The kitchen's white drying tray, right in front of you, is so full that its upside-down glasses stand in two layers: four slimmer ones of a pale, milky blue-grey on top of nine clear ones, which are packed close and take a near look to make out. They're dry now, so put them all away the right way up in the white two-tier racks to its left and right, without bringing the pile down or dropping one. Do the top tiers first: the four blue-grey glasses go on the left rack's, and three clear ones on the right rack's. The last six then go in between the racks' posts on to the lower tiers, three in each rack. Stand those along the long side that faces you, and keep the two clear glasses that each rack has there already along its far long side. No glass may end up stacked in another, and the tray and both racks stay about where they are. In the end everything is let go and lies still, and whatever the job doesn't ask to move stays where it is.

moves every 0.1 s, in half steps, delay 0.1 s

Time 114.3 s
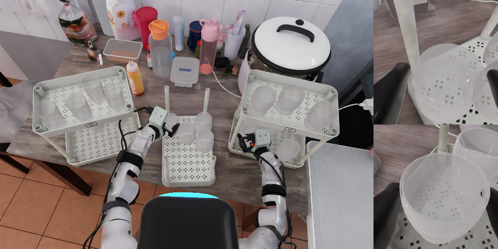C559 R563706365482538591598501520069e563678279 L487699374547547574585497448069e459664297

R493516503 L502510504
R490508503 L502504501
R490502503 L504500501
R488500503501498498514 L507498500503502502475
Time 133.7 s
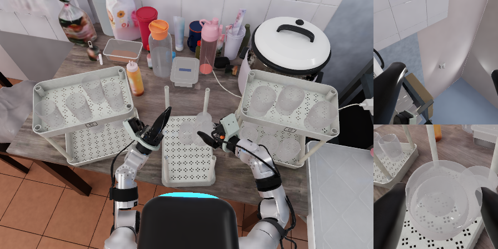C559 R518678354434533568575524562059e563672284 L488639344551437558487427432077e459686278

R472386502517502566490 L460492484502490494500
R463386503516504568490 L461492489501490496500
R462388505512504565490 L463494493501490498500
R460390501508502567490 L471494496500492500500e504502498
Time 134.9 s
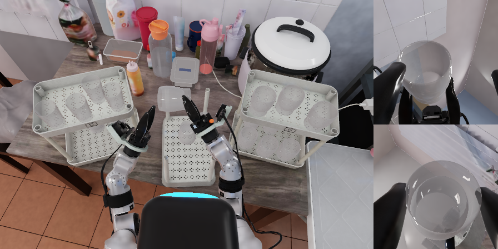C559 R500631352446454571512579560059e534683288 L478636343542435563492428431077e459687276

R485478487506496509490 L504502505
R488488489506496499490 L503504502
R488488489506496499490 L503504502
R487488488504496501490 L502502501
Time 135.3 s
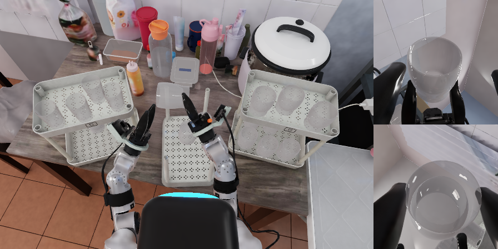C559 R499629352449451571506580560059e531683287 L478635343541434563492428431077e460686277

R487488488504496501490
R488490489504496501490
R493494493
R496496495
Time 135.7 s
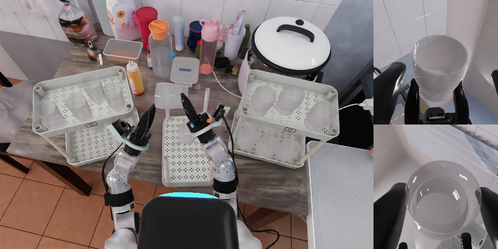C559 R498628351449450570506579561059e531683288 L478635343542435563492428431077e460686277

R500496497
hold
hold
hold
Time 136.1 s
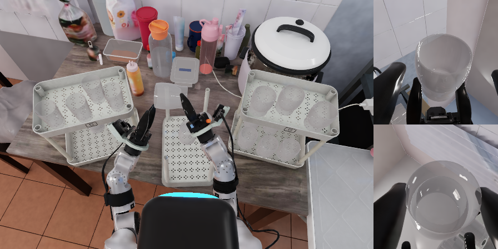C559 R498628350448449569505579562059e531683288 L478635344542435563492428431077e460686277

hold
L511488515502500504500
L525476530501502508500
L532472538500500510500
L530478536498500506500
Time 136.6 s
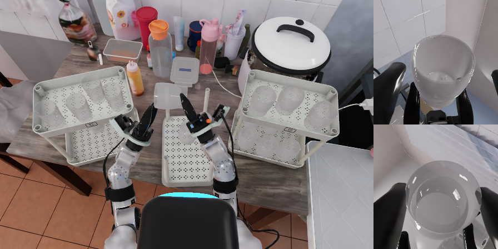C559 R498628350448449569505579562059e531683288 L481632346544435562493429430077e460684280

L523486526
L518492520
L512496511
L507496507
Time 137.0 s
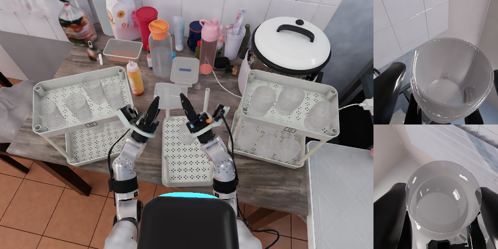C559 R498628350448449569505579562059e531683288 L485629351545436562495428431077e461681284

L503496502500500500478
L503496502502500501478
L502498501499500502488
L502498501499500502488
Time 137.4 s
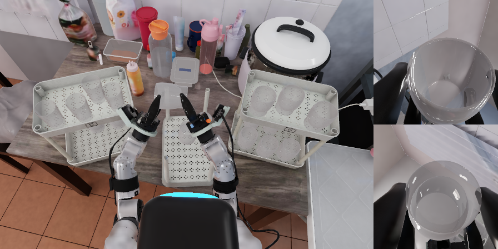C559 R498628351448450569505579561059e531683288 L485629351545436562495428431068e461681285

L502498501500500500488
R498500499501500498514
R498500499501500498513
R497502500500500497510
R499504502
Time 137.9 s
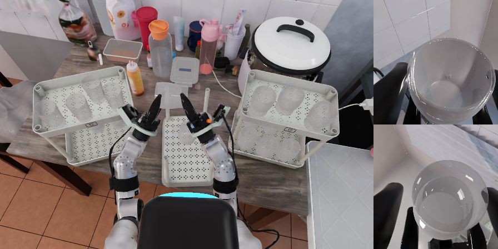C559 R498627350448449569504578562070e531683288 L485629352546437563496428431068e462680285

R499504502
hold
hold
R513512489 L476498500
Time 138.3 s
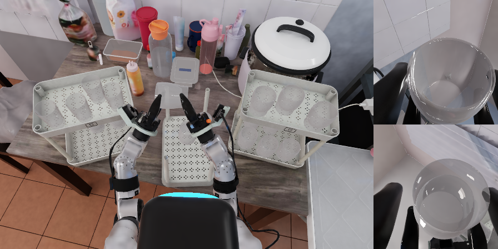C559 R498627350448449568505578562071e531683287 L485629352546437563495428431068e461680285

R523522477 L450496501
R531526470 L441502500499496504490
R534524470498502499500 L444508499499494509490
R526528484494506488500 L463524490497492518490
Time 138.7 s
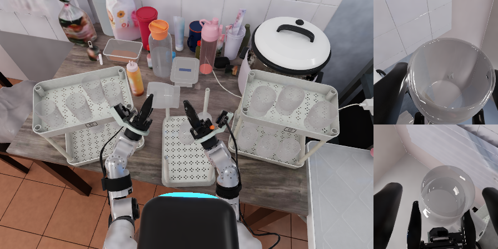C559 R501630346447449568506578562071e533686285 L479630352547439564499427431068e457680285

R517530497489508477500 L468534487497490525490
R508538513484510467500 L471546482497486532490
R505548521482512460500 L474552481498482538490
R499552526480516456500 L475558480498480538490
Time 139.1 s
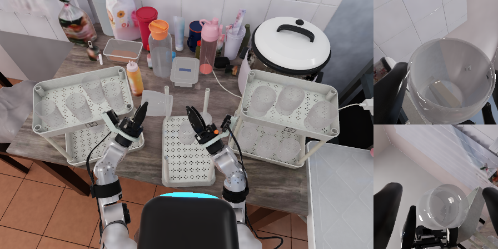C559 R504636346444462574521579557071e538686284 L474638350552450569515426435068e451681280

R493556530478516452500 L475560480497480539490
R493560534476520451500 L471566479496480544490
R495566538476522451500e499480519 L466572478493480547490
R497572539476526451500 L459578478491480547490
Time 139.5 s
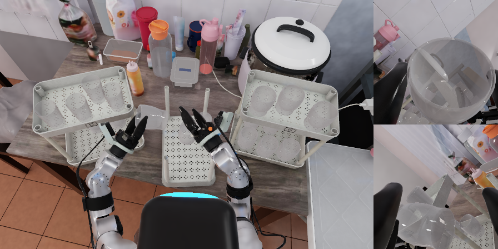C559 R501643350443487581548575546071e541683287 L470651347555467577541430442068e445683272

R498574538476528451500 L452578481488480548490
R500578532478530452500 L443578487485478548490
R502580528479532453500 L438578490482478549490
R506582519485534452500 L433576501481476550490
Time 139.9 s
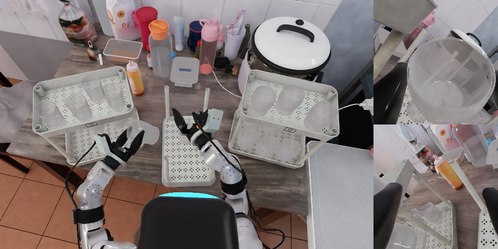C559 R499655355456512589574561528071e539681289 L463667343552492585566440454068e440683264

R510582514489534450500 L430574509481474550490
R513584507493532451500 L426572521483472552490
R518588503494532449500 L424574527483470554490
R520586500497528449500 L427566537486470554490
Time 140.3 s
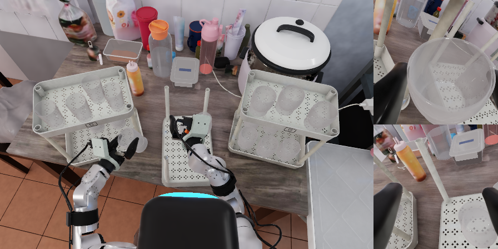C559 R499669356478527594593536511071e536682289 L453682345540518590586459470068e436681262

R521582498499526450500 L433558543487472552490
R522574501500522458500 L439550547490474549490
R519566504500520466500 L443548545490476545490
R516554512499516474500 L454538543494480535490
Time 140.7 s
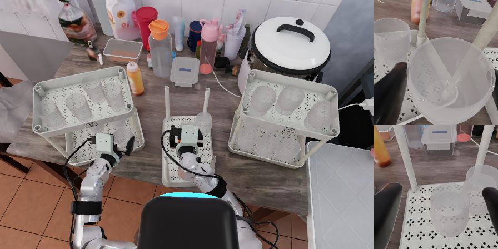C559 R501682356498531595600509500071e535684286 L446693352521536591597484484068e436679267

R516548516498514482500 L464530540497484528490
R516532512498510489500 L473516525500490517490
R513512507501506496500 L475502511501492508490
R509502504 L478490504505494503490
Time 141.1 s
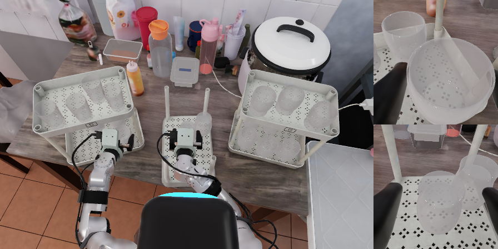C559 R502689357506532595600498495071e533685286 L443700358512542590599497489068e438678273

R509502504 L481484506506494502490
R510502503 L482484504506494502490
R510502503 L482486504505494503490
R509502501 L485486504506496502490
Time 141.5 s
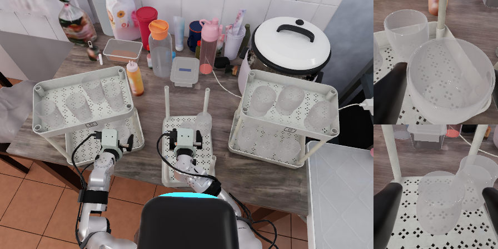C559 R502689358506531595600497494071e533685286 L442700358510542590599497490068e438678273

R508502503 L489488502
R504504501 L492492501
R503504500 L496498499
hold
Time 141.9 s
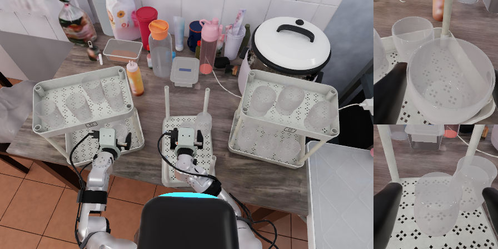C559 R503689358507531595600498493071e533685286 L441698359509540591600498491068e438678273

hold
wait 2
R500512510 L503504512
R499524522499500502500 L507508522
R499534529498502503500 L509520526
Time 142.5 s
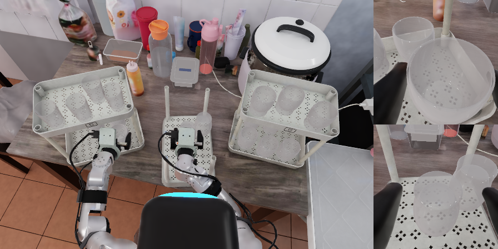C559 R503690359508532595600498493071e533685286 L440698359508540591600499492068e438678273

R496532529 L511530523502500501490
R499528529 L510540517
R500524527 L508540513
R499518522 L506536509
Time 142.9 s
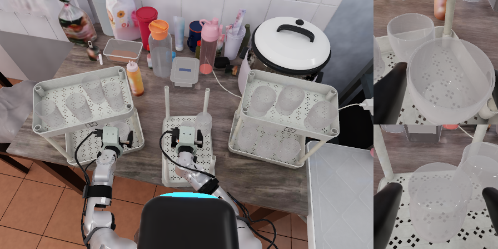C559 R504697363508533594600499492071e532684286 L441703363507539592600499493068e441678277

R497512518 L508532506
R498504513 L509524504
R496500509 L509516504
R497496505 L509506504
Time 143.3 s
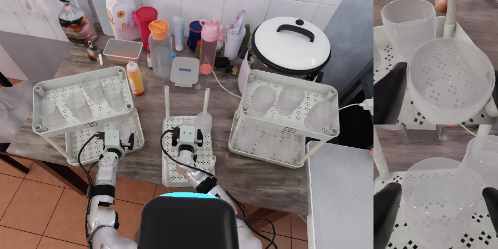C559 R504700366508533594600499491071e530683287 L441709363507539592600499493068e443679278

R497494505 L512502504
R495492504503498500472 L512502504500504500514
R495492504503500500472 L512502504500504500510
R496492502501500498484 L513502502498504499507
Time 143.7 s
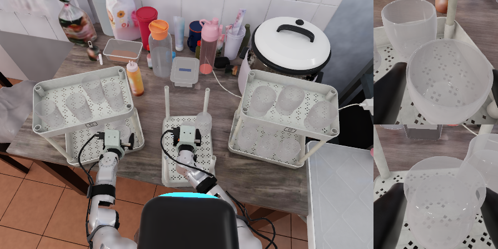C559 R504701366508533594600500492060e530683287 L441708364507537592600500493073e444679278

R498492503501500498485 L510512497
R496492502502498501485 L508512496
R498492503 L504506498
R499476502 L502494484
